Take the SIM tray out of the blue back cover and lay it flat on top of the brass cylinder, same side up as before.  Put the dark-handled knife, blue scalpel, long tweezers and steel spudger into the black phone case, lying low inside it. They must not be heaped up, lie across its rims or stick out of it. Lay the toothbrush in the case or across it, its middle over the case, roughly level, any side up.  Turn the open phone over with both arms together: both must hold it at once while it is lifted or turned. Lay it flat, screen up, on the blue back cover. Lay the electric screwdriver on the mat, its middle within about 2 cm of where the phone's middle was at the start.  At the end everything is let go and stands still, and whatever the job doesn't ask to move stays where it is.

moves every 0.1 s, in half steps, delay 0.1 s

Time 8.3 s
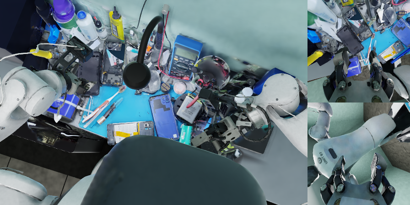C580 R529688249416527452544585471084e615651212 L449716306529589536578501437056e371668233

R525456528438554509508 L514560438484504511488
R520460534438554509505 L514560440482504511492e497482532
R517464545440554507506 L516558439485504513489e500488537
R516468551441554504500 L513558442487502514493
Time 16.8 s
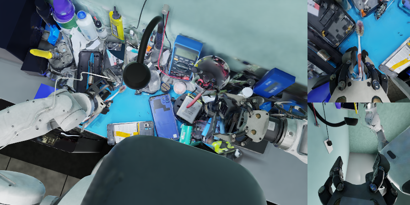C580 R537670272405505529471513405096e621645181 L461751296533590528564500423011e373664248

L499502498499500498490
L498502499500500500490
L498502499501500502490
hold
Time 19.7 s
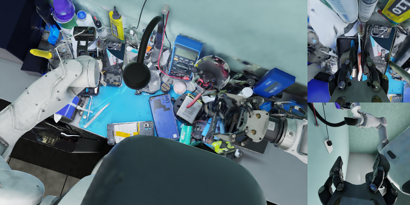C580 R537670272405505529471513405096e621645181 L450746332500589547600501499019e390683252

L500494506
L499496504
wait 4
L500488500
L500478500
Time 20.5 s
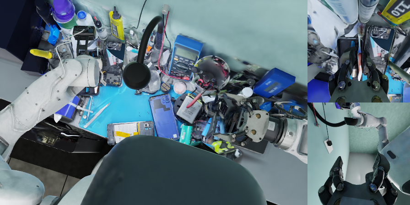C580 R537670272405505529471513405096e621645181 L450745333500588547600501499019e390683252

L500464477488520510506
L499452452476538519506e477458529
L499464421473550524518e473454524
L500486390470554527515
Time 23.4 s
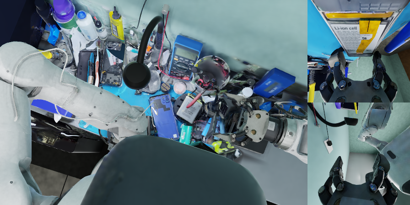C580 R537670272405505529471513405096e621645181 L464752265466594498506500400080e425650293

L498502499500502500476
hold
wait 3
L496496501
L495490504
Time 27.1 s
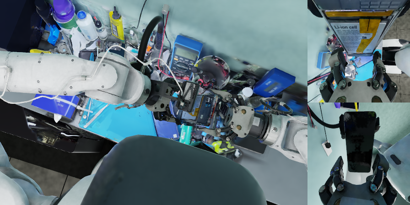C580 R528671275405504530470513405092e621647187 L523692279573567485471511405079e399635286

R484502500500498500460
R493502498500498500460
R498502499500500500468
R498502499500500500468
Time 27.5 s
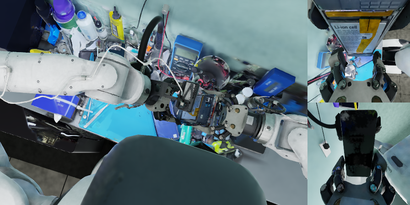C580 R525671275405504530471513405083e621648189 L523692279573567486471511405079e399635286

R498502499500500500468
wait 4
R497502497502494493490 L504500501504496493490
R495502495506490484490 L507500502508492485490
R495502495510486476490 L509498504510488476490
R493502491513484473490 L511498503513484473490
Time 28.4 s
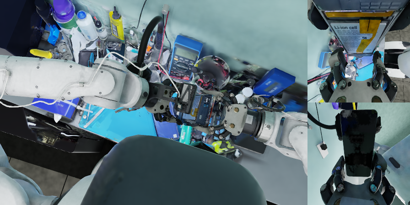C580 R524671275404510526476518405083e621647190 L524693279578562491476517404079e397637285

R492504492516482469490 L511498503516482469490
R492504492518480466490 L512496505518480466490
R493506490517478464490 L510496506517480464490
R493506491518478462490 L512496505516480462490
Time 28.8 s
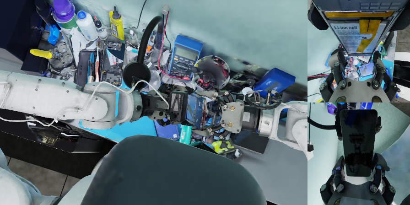C580 R523672273407532515497535406083e621644195 L527692280592539511497534406079e394645282

R493508491518478462490 L510494507518478462490
R495510491518478462490 L510494507518478462490
R498510492518478462490 L510492506517480464490e519570486
R500508492518480462490e493454535 L508492508517480464490e522574483
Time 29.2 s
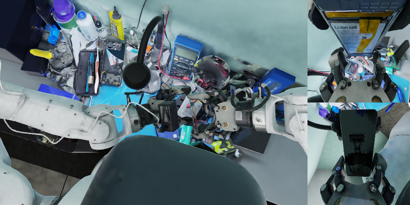C580 R521673271415552507519544412083e620640201 L529692282595514527519543412079e396655280

R500506494516482467490e492436531 L508490508516482467490
R503508495514482469490 L506492507514482469490
R503506495513486473490 L505490505512486476490
R503506497511490478490 L504492505509488481490e509558466
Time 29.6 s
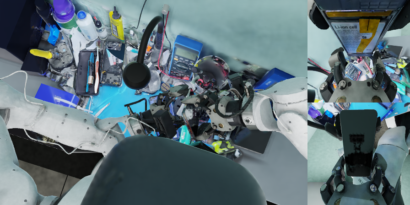C580 R521675270428569504541547421083e618631207 L530690283591488539540545420079e400668277

R504502499504494486490e492466508 L503494503505494488521e500542469
Re495480504 L500498500501498496521
L500496500502498499517
R499494504 L500502500
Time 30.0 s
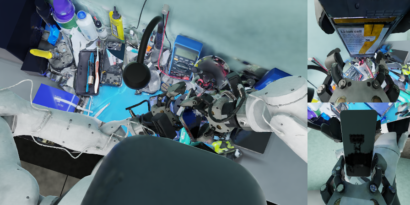C580 R521676269434575503548545424083e617625209 L530688284589480542546545424097e401674273

R499494504 L501504498
R499494504 L499504498
R501494502 L499504498
R501496502
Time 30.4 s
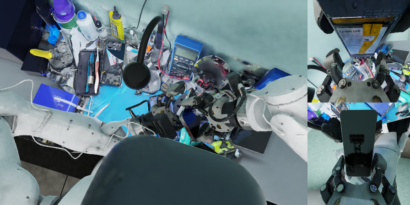C580 R521676269434575503548545424083e617625209 L531689284588480542547545424099e402674273

hold
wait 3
L481504491
L459510480
R496514499505496496490 L433530469513516517491e422466466
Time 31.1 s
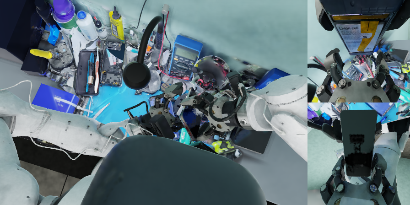C580 R521676270434575504547545424083e617624210 L528689283588480543547546424099e399672272

R491526498510490491490e489472511 L418544461526532534491e399430464
R479556491519478478490e480462533 L416550476533534543484
R479580491528470467490 L429546476538540546489
R472592487528464467490 L429542491538542546484
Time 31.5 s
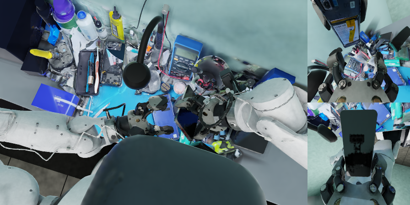C580 R519683270442581507560548436083e614621214 L513699274598499517514568428085e383660266

R470596488528462467490e457480568 L425540500537542544488
R470598488529458469490e450478572 L423536515537544544484
R475598492529456471490 L420536525535546544489
R476598494529458471490 L416530542535546542485
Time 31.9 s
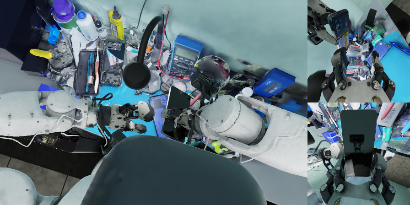C580 R514702271459590514584543467083e605618227 L497709272594532486466580451065e375645263

R477598492527458472490 L414530549533546543490
R479592493527456472490 L414526555533546543486
R485588500527456472490 L416524555531548543490
R489584505527456472490e415504561 L421518553531548543487
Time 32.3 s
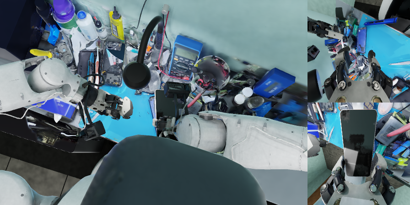C580 R510721272473593525596527504083e593620241 L477718279568565467429569489048e374639263

R493582506527458470490e410506556 L425514552531546545491e523500529
R498580507525462472490 L429508551530546548489e526500534
R499582504520468476490 L437504549527544546492
R502564499509484487490 L437502549529544546490
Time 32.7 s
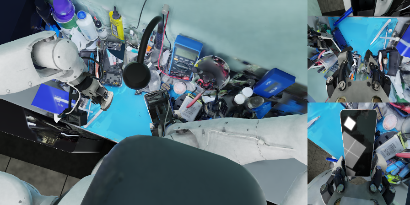C580 R509737275482591538594504535083e577622252 L460722289527590466413538531033e379638270

R499542496501496498490 L436500547530544548493
R499518498 L453498534523534537493
R499508496e481490505 L469498523515524525500e528462525
Re480486503 L484498511506512513500e517468516
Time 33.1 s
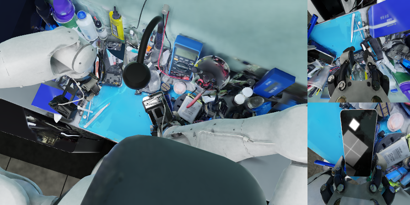C580 R509744274484591539592500539083e572627254 L448723297491598482419503558023e386635277

L495496505
L501496502
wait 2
R499512498
R499522498
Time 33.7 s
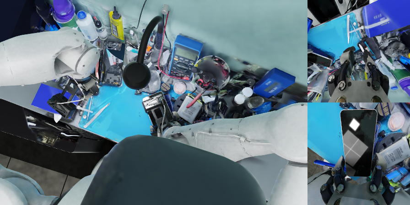C580 R509744274484591539592500539083e570626255 L447722298487598484421499561022e388632279

R499528496
R499530496
R499524496
R499516496e483502505
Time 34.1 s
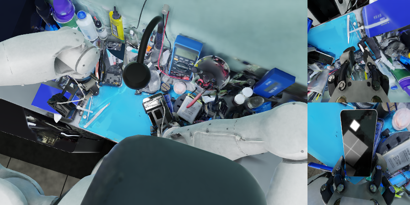C580 R509749274484591539592499539083e569630256 L447722298487598484421499561022e388632279

R498506499500498500514e483494505
R501504496499498498507
R503504497
R506504498
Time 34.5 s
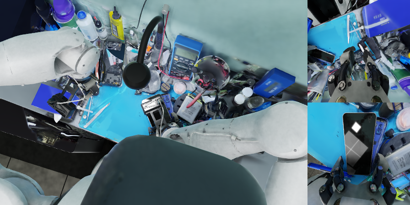C580 R508750274483590540592500540090e567630256 L447722298487598484421499561022e388632279

R503504497
R503504497
R503504497
R503504497
R503504497
R503504497
R503492497
R503482497
R489460482497480497500
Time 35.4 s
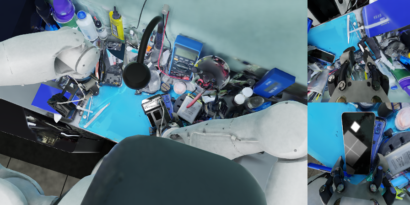C580 R508749274484590539592499540089e565626256 L447722298487598484421499561022e388632279

R474442468494460493500
R467458464495444491487
R467480464497436488487
R472496460496434487479
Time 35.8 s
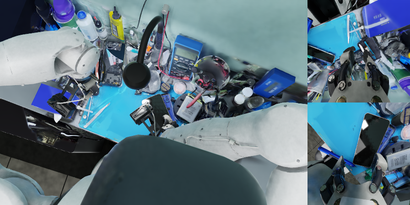C580 R503742267477593529575498567081e560616255 L447722298487598484421499561022e388632279

R473500462497434488486e470486498
R474504466497436488479e484500500
R467504464493438490485
R466504462493436490479
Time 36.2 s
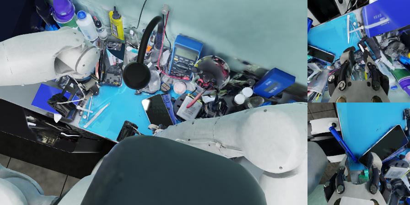C580 R497742259474596513534496594055e552612254 L447722298487598484421499561022e388632279

R468504467497436488486e481514505
R477504477498450492486e509528510
R475502478495468497493
R489500489498486499500
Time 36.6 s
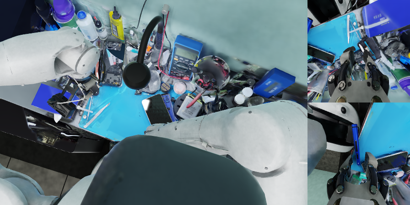C580 R492743252479598500493498600034e547614255 L447722298487598484421499561022e388632279

R493500496e509510504
Re514510504
R496498499
hold
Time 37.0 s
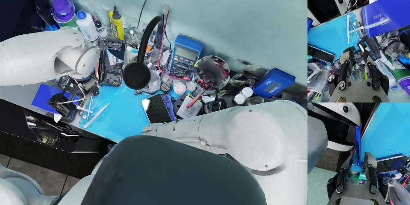C580 R491743252479598499489499599033e548616255 L447722298487598484421499561022e388632279

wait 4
R500514500
R500526500
R501534496e523552514
R501538496e531562516
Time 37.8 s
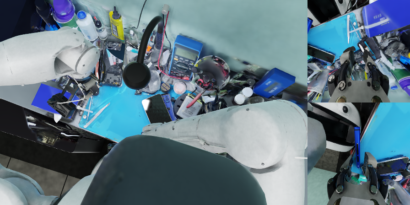C580 R491746252479598499489498599033e548618256 L447722298487598484421499561022e388632279

R496528495
R499518496
R502510499500500500473e513522503
R499504498500500500473e515518502
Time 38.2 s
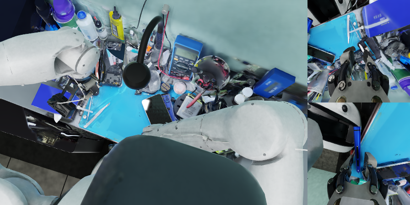C580 R491751252479598499489499599027e551626258 L447722298487598484421499561022e388632279

R497500497500500500485
R498500499500500500492
R499502498500500500492
R499502498500500500492
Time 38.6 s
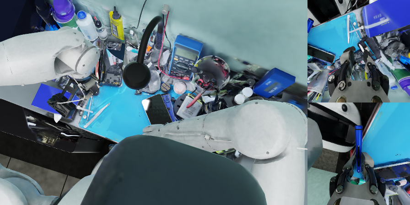C580 R491751252479598499489499599015e553627258 L447722298487598484421499561022e388632279

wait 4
R495486497500502500490
R489472497500506500490
R472460520500526500490e523508500
R460458542500544500490e525524501
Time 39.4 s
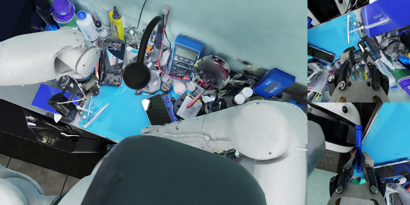C580 R489748252480598500495499600015e553627258 L447722298487598484421499561022e388632279

R445478563499556504490
R442498576501562502490
R463524554500542500490
R477540523499518502490e496566501
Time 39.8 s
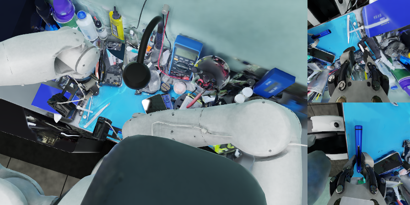C580 R480745265481598508533498594015e554634259 L447722298487598484421499561022e388632279

R493536506498508501490e508556500
R498522499
R498506501501500502518
R501502504500500500518
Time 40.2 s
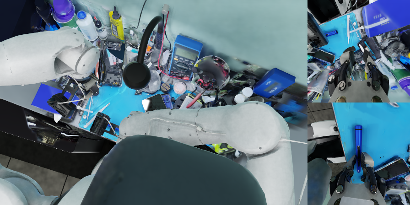C580 R478751266481598509538499593018e553643259 L447722298487598484421499561022e388632279

R502500501500500500513
Re508508500
Re508508500
hold
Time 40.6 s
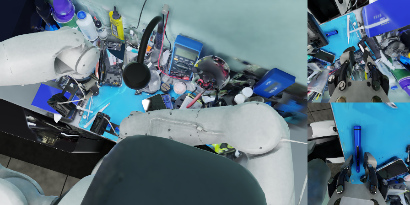C580 R478751267481598509538498593031e554644259 L447722298487598484421499561022e388632279

hold
hold
hold
hold
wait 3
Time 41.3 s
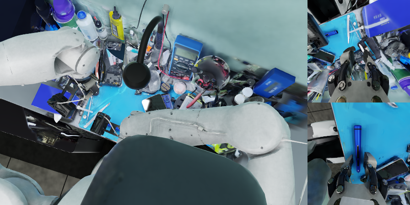C580 R478751267481598509538499593031e555643259 L447722298487598484421499561022e388632279

R500486500
R500472500
R534442503501512502500
R568422504502522501500 Le507476504
R595416507503522503500e617454473 L506512490503502497500e507474504
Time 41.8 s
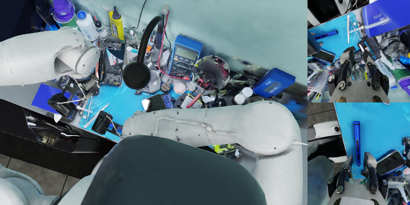C580 R483743266481598510543499590031e561639257 L447722298487598483421500561022e388631279

R607418503503522503500e631460455 L507522488508504498500
R616420505503520503500 L518542462507508494500
R613422504504516505500 L527558449508512492500
R591438506503512503500 L523568440506512492500e519504515
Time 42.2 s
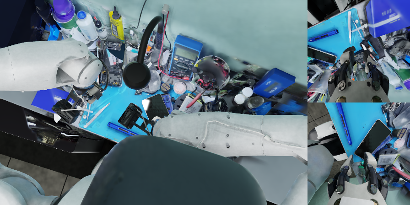C580 R505727266481597514556499583031e585630249 L450728295490599491423498564022e389630280

R566456505502508501500 L519570443504512493500e526500520
R532478503e533494470 L502556462502508499500
R511494503e514506490 L495544474
L494526487
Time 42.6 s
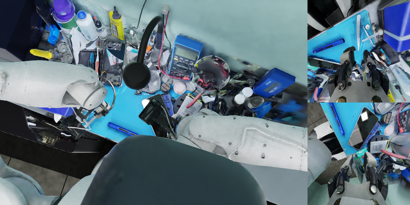C580 R516719267480597517560498580031e597625240 L454740287494600495428499569022e392632282

L494510493e508490506
L496502499e507486504
hold
hold
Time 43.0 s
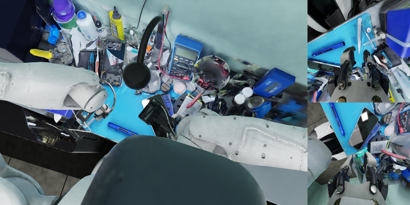C580 R516719267480597517560499580031e597626239 L453742286493600494428499569022e394632283

hold
hold
hold
hold
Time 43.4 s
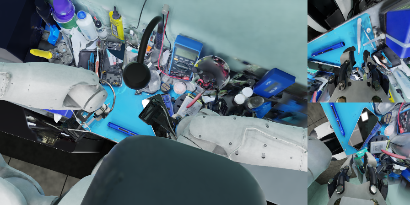C580 R516719267480597517560499580031e597626239 L453742286493600494428499569022e394632283

hold
L500516500
L499530498
L496540495
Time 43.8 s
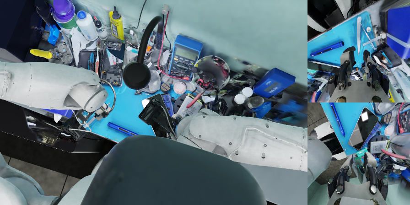C580 R516719267480597517560499580031e597626239 L454744286493600495428499569022e395632284

L496544495e530500519
L497534497e534490519
L492518502
L497508503500500500478
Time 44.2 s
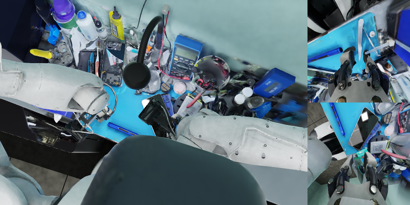C580 R516719267480597517560499580031e597626239 L453751285493600494428499569022e400633287

L498504501500498500478
L498502499500498500490e505494503
L499502498500500500492e507494502
L498502499500502500492
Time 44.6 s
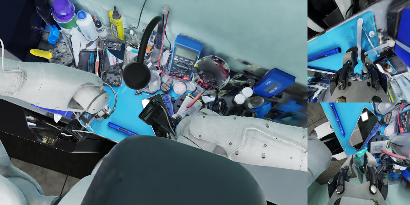C580 R516719267480597517560499580031e597626239 L453752286494600494427499568008e400633287

L498502499500500500492
hold
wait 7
L501494496
L502488493
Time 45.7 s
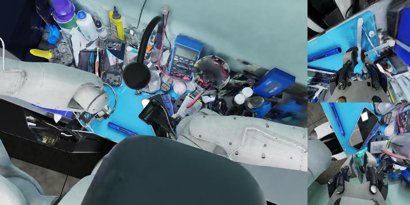C580 R516719267480597517560499580031e597626239 L453752286494600494427499569008e401632287

L507464490
L509444487e506448500
L500436515500490500492e498440492
L484438546501480502492
